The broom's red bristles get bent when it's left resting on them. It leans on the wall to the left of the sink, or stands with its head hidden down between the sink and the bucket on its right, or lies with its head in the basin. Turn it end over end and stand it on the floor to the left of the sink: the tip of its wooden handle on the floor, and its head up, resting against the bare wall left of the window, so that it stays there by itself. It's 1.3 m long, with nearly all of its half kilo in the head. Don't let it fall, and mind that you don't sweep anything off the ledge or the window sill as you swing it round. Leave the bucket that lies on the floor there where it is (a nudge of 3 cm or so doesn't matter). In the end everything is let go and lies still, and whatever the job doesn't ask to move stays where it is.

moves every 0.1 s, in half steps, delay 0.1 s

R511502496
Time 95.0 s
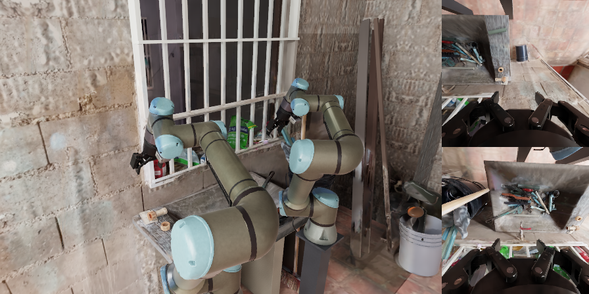C521 R566628623469589534425499433087 L429626506469588536424499435087

R522504492498504499500
R553510481497508497500
R575516473495512496500
R609524467495516496500
R623526465495518496500
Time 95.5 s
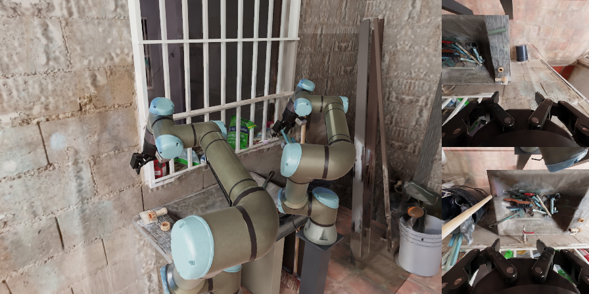C521 R576630619472590534422499438087 L429626506469588536424499435087

R636530471495518496500
R634532477495516496500
R634536490495514496500
R632536496497512497500
R631540510497510497500
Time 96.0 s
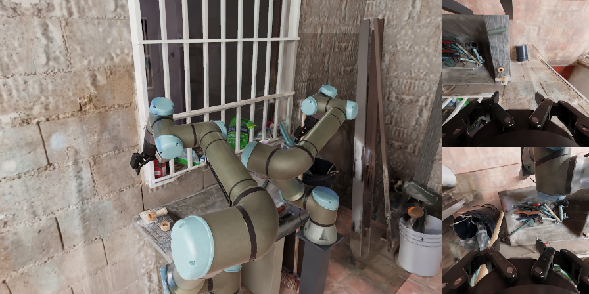C521 R606637614479592534414499448087 L429626506469588536424499435087

R630542517497510497500
R630544530498510499500
R629544534498508499500
R626548547500506500500
R624550553
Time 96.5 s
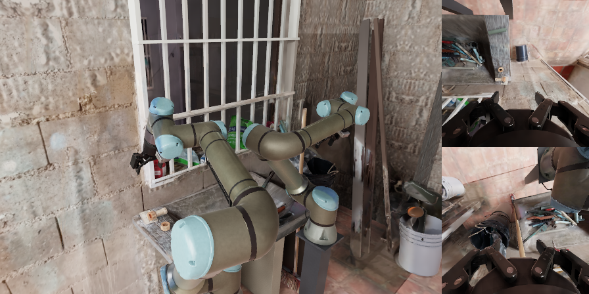C521 R636647620483593534411500455087 L429626506469588536424499435087

R610544552500504500500
R593538544
R565524531
R543516519
R519504508
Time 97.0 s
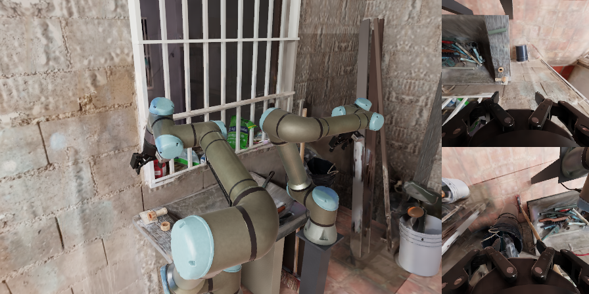C521 R657656630483593534410500457087 L429626506469588536424499435087

R507502503
R502498501
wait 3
R498504509504502501500
R495510516509502502500
R486522537520506503500
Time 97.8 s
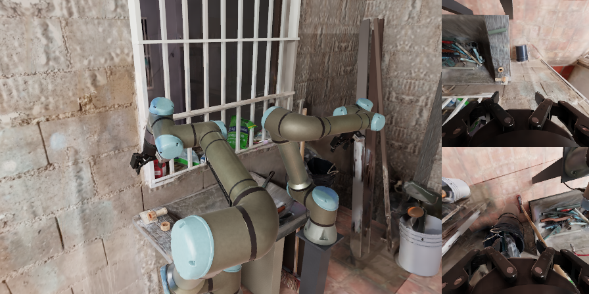C521 R658656631483592535410500457087 L429626506469588536424499435087

R481530552529508505500
R475536572544510509500
R474538584551510510500
R477538589557510512500
R481536587557508512500
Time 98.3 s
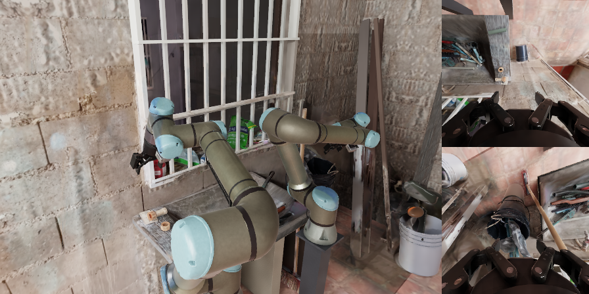C521 R654663646482577562407507464087 L429626506469588536424499435087

R488532575553504514500
R489530568546502514500
R492526555540500514500
R491524547537500514500
R488518534534498515500
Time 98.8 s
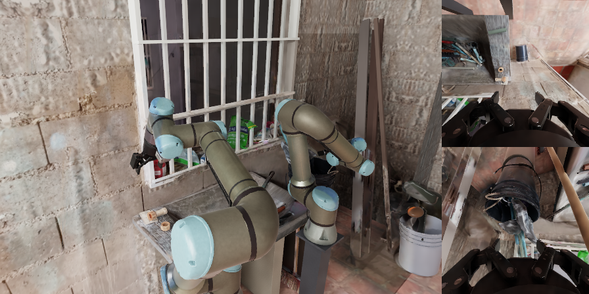C521 R651670662478546586405510470087 L429626506469588536424499435087

R487516528533496516500
R485510519532494515500
R486506512530492517500
R487500500530490517500
R489498494532488518500
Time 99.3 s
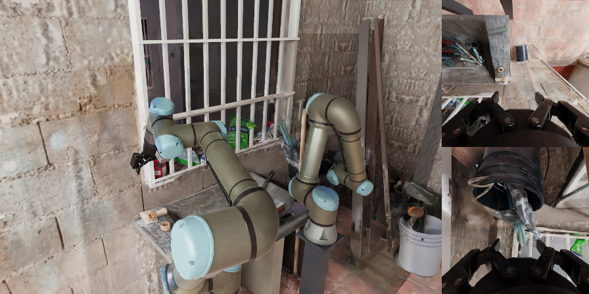C521 R648672667470519593405507468087 L429626506469588536424499435087

R493500479533484516500
R497504469533480516500
R498516452530474514500
R494524459517478508500
R491538447515474507500
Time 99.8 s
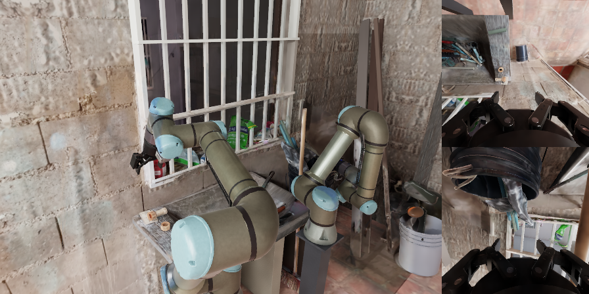C521 R647674661455492589411505456087 L429626506469588536424499435087

R481566428513462506500
R473600399513446506500
R469622395502442501500
R473624399497444497500
R482612417491454495500
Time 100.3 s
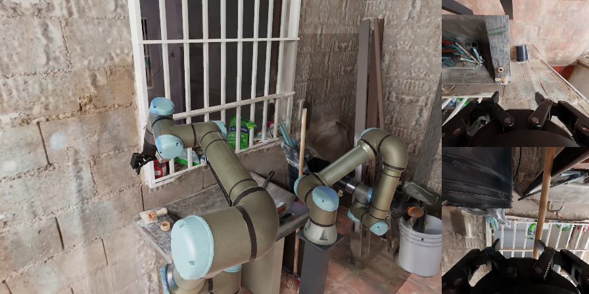C521 R642693642428484567431506428087 L429626506469588536424499435087

R490594430491462495500
R495562455493476497500
R498542470497484497500
R498516486498494499500
R499508494
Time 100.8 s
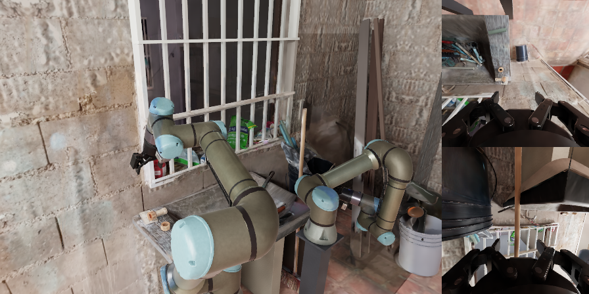C521 R640709630414489549450504413087 L429626506469588536424499435087

hold
hold
hold
R491498505
R481498511
R457494525
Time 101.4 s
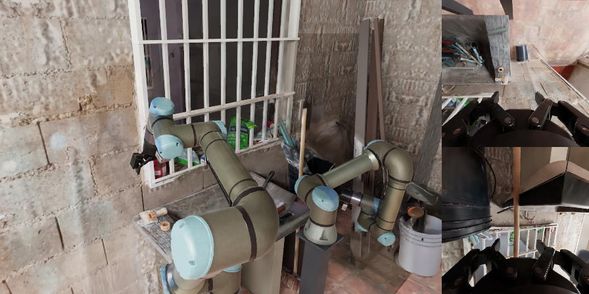C521 R639710630413490549450504413087 L429626506469588536424499435087

R438492535
R418488547
R412488552
R413488551
R420490546
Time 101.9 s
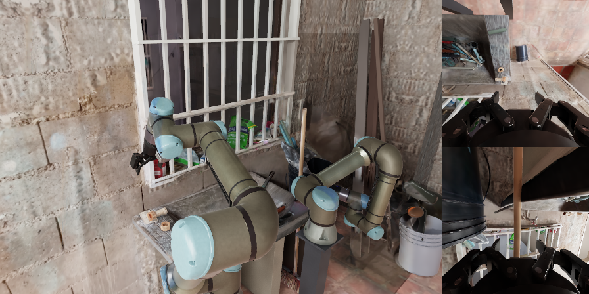C521 R623708639413490549450504413087 L429626506469588536424499435087

R444492532500500500472
R461494523500500500472
R484498510500500500460
R493498505500500500460
R500500500500500500460
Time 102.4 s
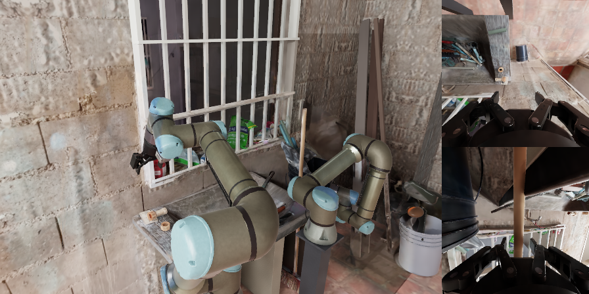C521 R613707645413490549450504413053 L429626506469588536424499435087

R500500500500500500460
R500500500500500500467
R500500500500500500479
R500500500500500500479
R503500503500500500479
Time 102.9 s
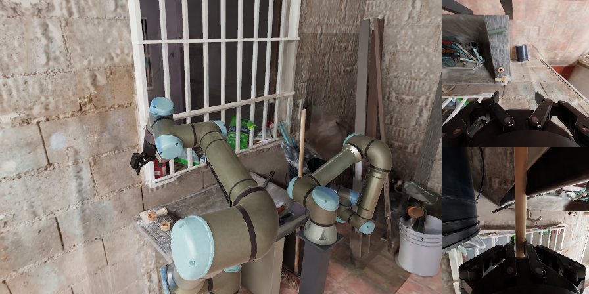C521 R614707646414490550450503414021 L429626506469588536424499435087

hold
hold
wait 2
R504492498
R507486498
R519470492500500503490
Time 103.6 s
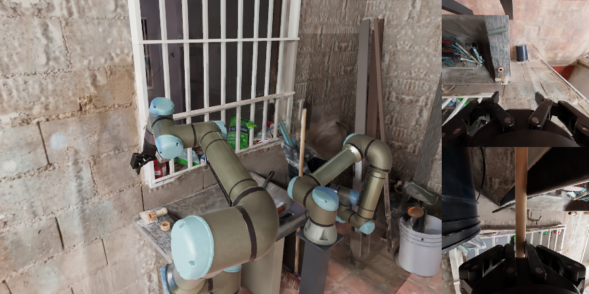C521 R614706646414490549450504413021 L429626506469588536424499435087

R529458490
R547444476498500506490
R556438468
R575440448498500506490
R585444435
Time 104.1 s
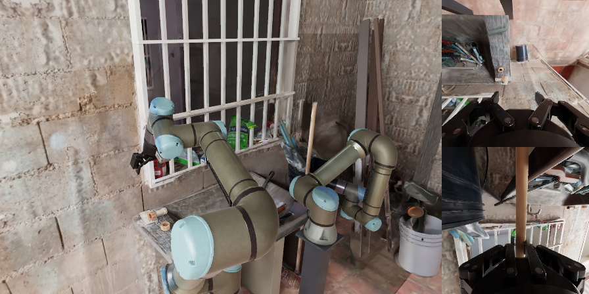C521 R623696641414488549450502413021 L429626506469588536424499435087

R594444424
R594442424500500503490
R594436431
R593430436
R589420446
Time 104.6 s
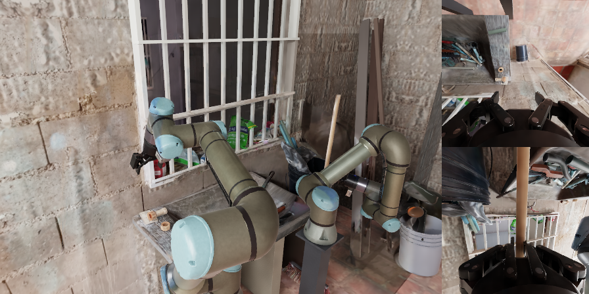C521 R644682625414486549450500413021 L429626506469588536424499435087

R587414449
R586408454
R586406456
R581412460
R573418464
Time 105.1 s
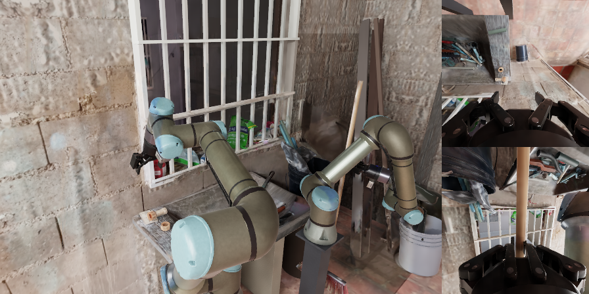C521 R664662614414486549450501413021 L429626506469588536424499435087

R558434470
R548446475
R531466484
R522476489
R509488495
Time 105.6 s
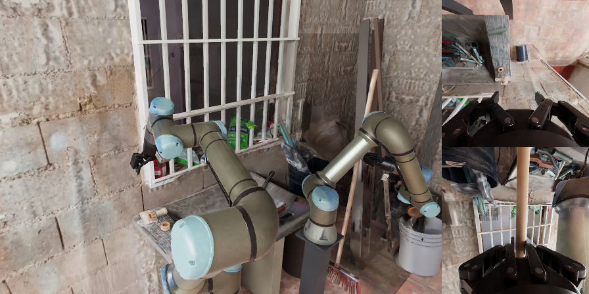C521 R676650609414486549450501413021 L429626506469588536424499435087

R505494497
hold
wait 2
R500488500
R500480500
R500452500
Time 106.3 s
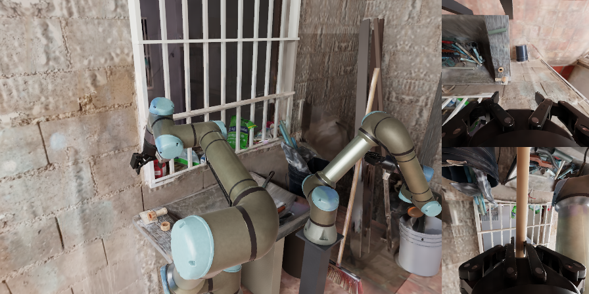C521 R676648608414486549450501413021 L429626506469588536424499435087

R500436500
R500400500
R500384500
R500354500
R500342500
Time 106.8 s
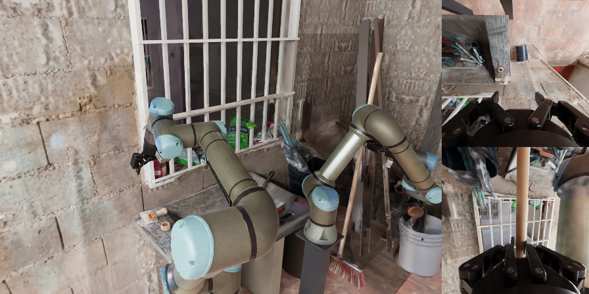C521 R676628608414485549450500413021 L429626506469588536424499435087

R500330500
R500330500
R500330500
R500332500
R499332502
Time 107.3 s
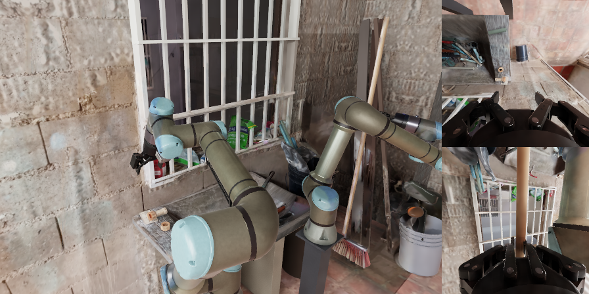C521 R677590608414485549450500413021 L429626506469588536424499435087

R499332502
R499330502
R500330500
R500330500
R500332500
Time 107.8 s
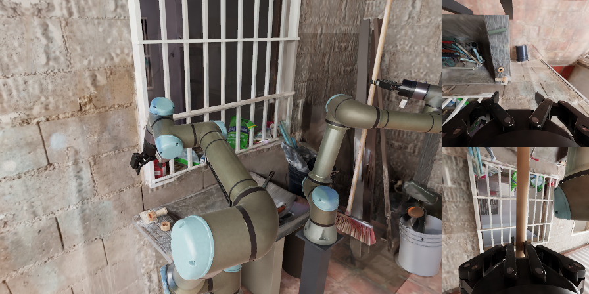C521 R677551608414485549450500413021 L429626506469588536424499435087

R499332502
R500332500
R493340502 L505502507503502500500
R485350503499498502490 L512506514504504501500
R463372504499492502490 L528514533510512500500
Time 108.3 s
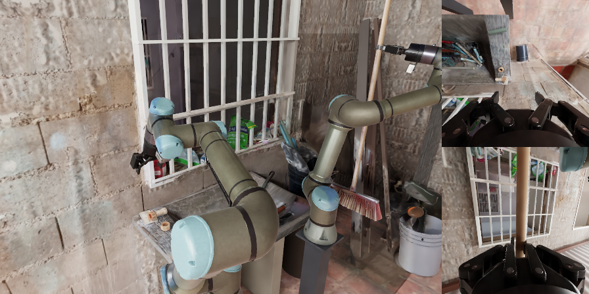C521 R675513608414486549450500413021 L429626506469588536423500436087

R448384504499488502490 L541518545514516501500
R418410506500482500490 L560524563522524502500
R403424509500480500490 L570528572526528503500
R374450509500474500490 L583532579530534501500
R356464510500472500490 L584532580530534501500
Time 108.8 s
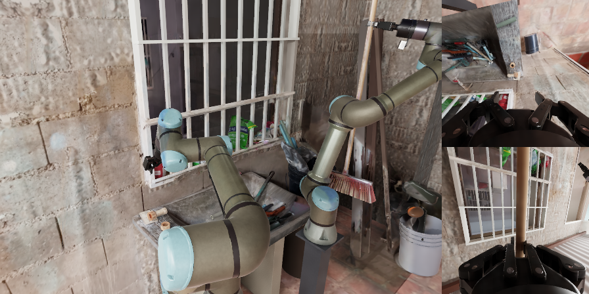C521 R659491610409486539461500408021 L441631519476581554414507450087

R340480510500468500490 L587530580530534501500
R336486512500468500490 L587530580530532504500
R332490508500466500490 L585530579530532504500
R333492507500468500490 L587530577529530503500
R332492501500468500490 L582530574526528503500
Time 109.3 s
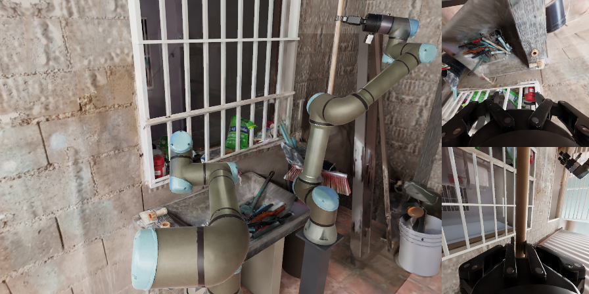C521 R623486612402486515485500401021 L460638537491564576404514476087

R333492497499470502490 L583530569525528504500
R338494491499472502490 L578530565522526505500
R345494488500476503490 L579530561522526505500
R350496485502478501490 L577528557522524502500
R351496481500478500490 L577526554520524503500
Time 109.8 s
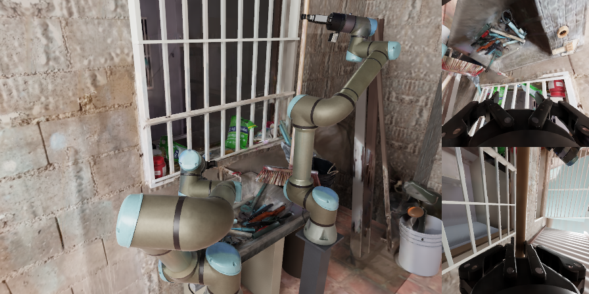C521 R586485611401485493507500400021 L479644553507549587401514500087

R352498476500478500490 L578522553520522503500
R353498472500478500490 L581518552522522505500
R353500469500480500490 L584516552522522505500
R353500466500482500490 L587514552522522505500
R360500467500484500490 L590512551523522506500
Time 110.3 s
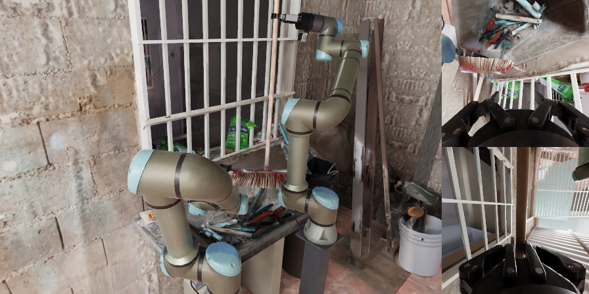C521 R552484605404486477524500403021 L497648565522533592402509520087

R367500468500484500490 L591512553523522506500
R392500475500486500490 L580512544521520506500
R411500480500488500490 L569512535517516504500
R442500489500492500490 L545510521512510502500
R461500491 L530506514507506501500
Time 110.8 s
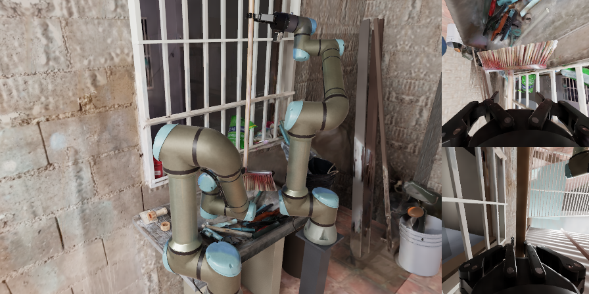C521 R526484598407486466534500406021 L515651575535519592406501535087

R484500497 L512502504
R493500499 L506500502
hold
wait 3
L504500511
L508500519
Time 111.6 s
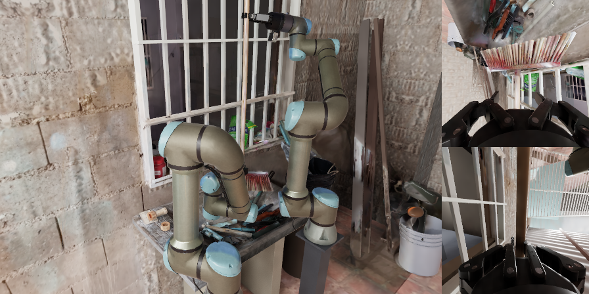C521 R522484598407486465535500406021 L517651576536518592407500537087

L516500544
L522500562
L531498586
L533498593499500502500
L533498590
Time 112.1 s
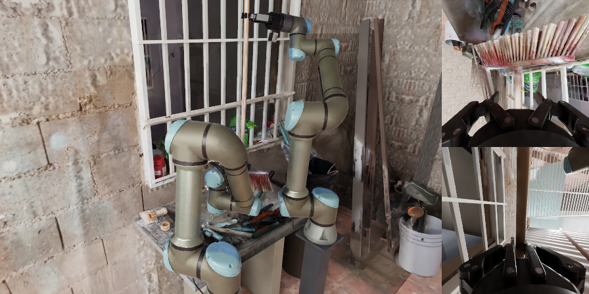C521 R522484598407486465535500406021 L522651589536517592407500537087

L530500581
L520500558499500502472
L514500540499500502472
L505500517499500502460
L502502507500500500460
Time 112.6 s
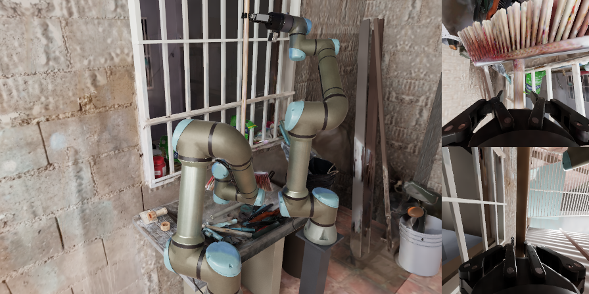C521 R522484598407486465535500406021 L528651603536519591407499537064

L500502500500500500460
L500500500500500500460
L498500499500500500471
L498500499500500500479
L498500499500500500479
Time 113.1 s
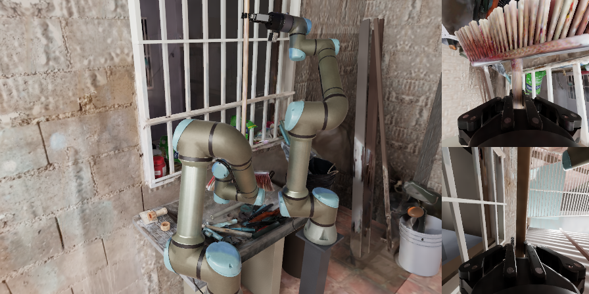C521 R522484598407486465535500406021 L528651603536519591407499537021

L500500500500500500479
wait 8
R500500500500500500529
R500500500500500500529
R500500500500500500529
R500500500500500500522
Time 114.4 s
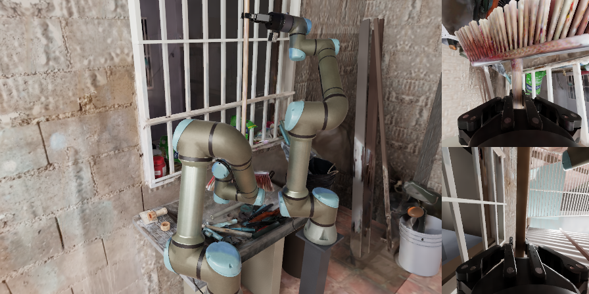C521 R522484598407486465535500406034 L528651603536519591407499537021

R500500500500500500509
hold
hold
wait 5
R513502506500500500538
R525504510500500500538
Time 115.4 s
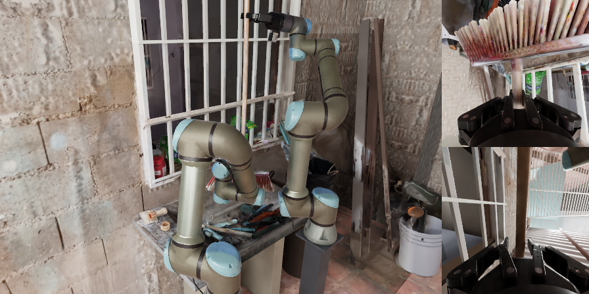C521 R522484598407486465535500406049 L528651603536519591407499537021

R562510525500500500537
R586516536500500500525
R606518544500500500514
R604518543
R581512534
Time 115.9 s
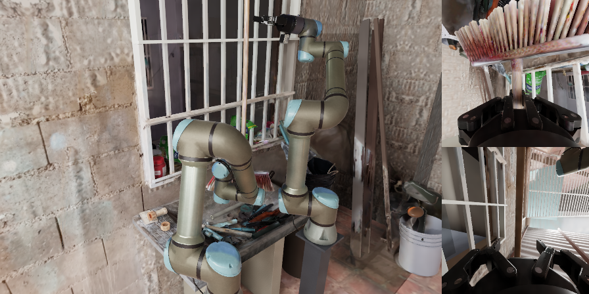C521 R539487603408486465536501407086 L528651603536519591407499537021

R555510524
R523504513
R511502506
hold
hold
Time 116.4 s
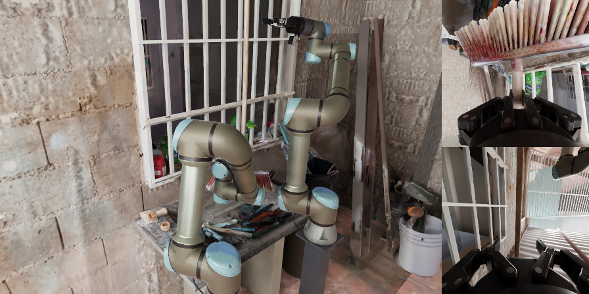C521 R548488607408486465536501407087 L527651603536519591407499537021

hold
L487498494500498500490
L473494486500494500490
L435486469500486500490
L407480456501480498490
L368474440501472498490
L350468428501466498490
L337466418501464498490
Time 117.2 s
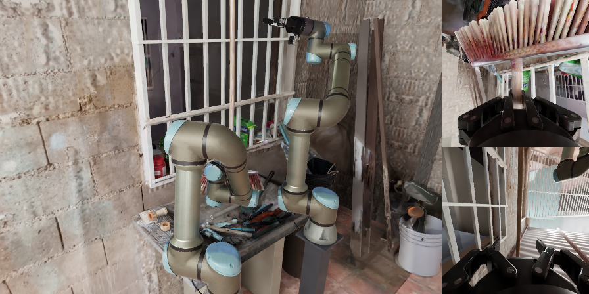C521 R548488607407486465535500407087 L508647595523518596403499523021

L337468415500462497490
L340470412501462496490
L341470411501462493490
L343474405502462491490
L344476400502460491490
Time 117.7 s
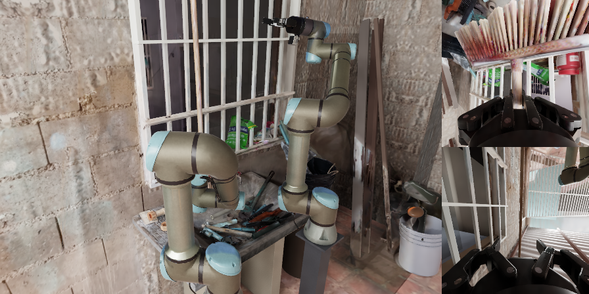C521 R548488607407486465535500407087 L472640575494517598400503494021

L348478396502460491490
L347478393503460490490
L352480391505460484490
L353480389509460479490
L358480389514462473490
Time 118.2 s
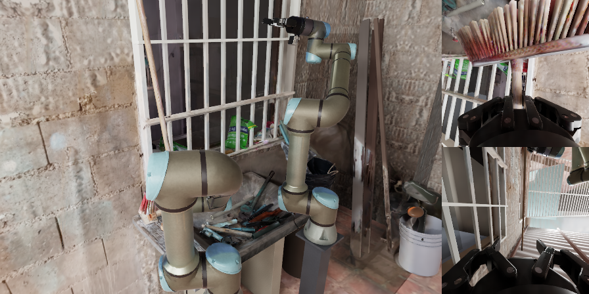C521 R548488607407486465535500407087 L437634551465516592408513463021

L358480386518462471490
L364478385525464466490
L364478385530464463490
L370480388534466458490
L374480389537468458490
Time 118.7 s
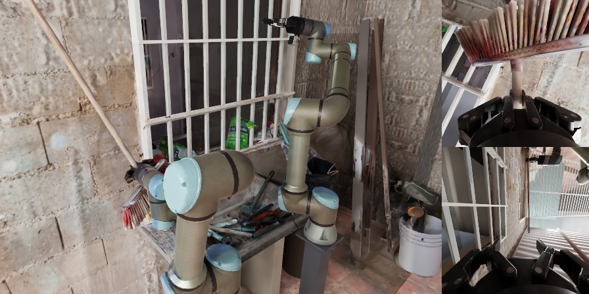C521 R548488607407486465535500407087 L405630525443513581429543444021

L383482396539472457490
L390484401544474458490
L401488410548476459490
L407488415550478460490
L415492424551482462490
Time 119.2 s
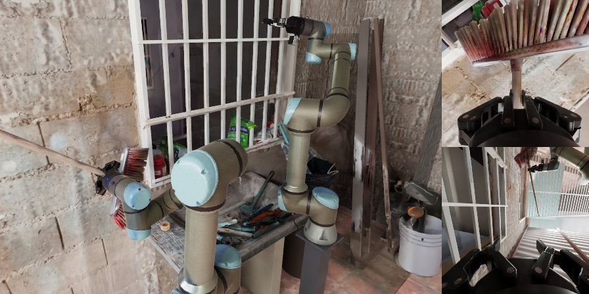C521 R548488607407486465535500407087 L380626502430508571462579453021

L418492426553484463490
L423494433554486464490
L425494437554488464490
L430498444556490465490
L432500448556492465490
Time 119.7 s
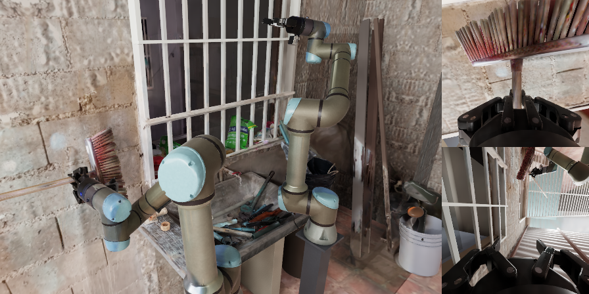C521 R548488607407486465535500407087 L362624486423501564492599489021

L437502457558494467490
L440502462558496467490
L445506469559498468490
L446508472559500468490
L448510479559500468490
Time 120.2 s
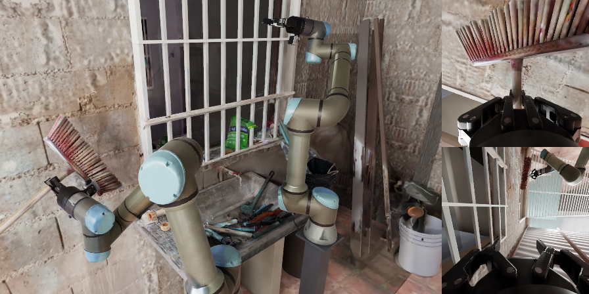C521 R548488607407486465535500407087 L348625477420493560517592534021

L448512481559500468490
L450516488559500468490
L449520493561500469490
L452522500561498469490
L452524505561498469490
